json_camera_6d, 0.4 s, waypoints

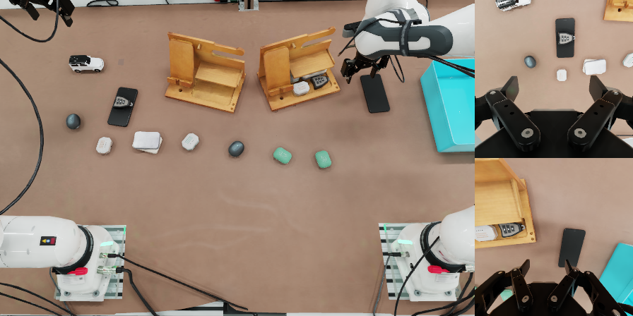R 427 -275 1079, 11 47 88, 98 -21 -2, 82. L -470 -350 793, -3 36 93, 97 22 -5, 88. Camera 1045, -3 -32 -95
{"right": {"position": [0.427, -0.275, 1.079], "rotation": [-0.175, -0.860, 0.480, 0.978, -0.208, -0.017], "gripper": 0.082}, "left": {"position": [-0.470, -0.350, 0.793], "rotation": [0.221, -0.909, 0.352, 0.975, 0.217, -0.053], "gripper": 0.088}}

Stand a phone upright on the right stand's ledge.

{"right": {"position": [0.513, -0.272, 1.131], "rotation": [-0.065, -0.589, 0.805, 0.995, -0.104, 0.004], "gripper": 0.088}, "left": {"position": [-0.470, -0.350, 0.793], "rotation": [0.221, -0.909, 0.352, 0.975, 0.217, -0.053], "gripper": 0.088}}
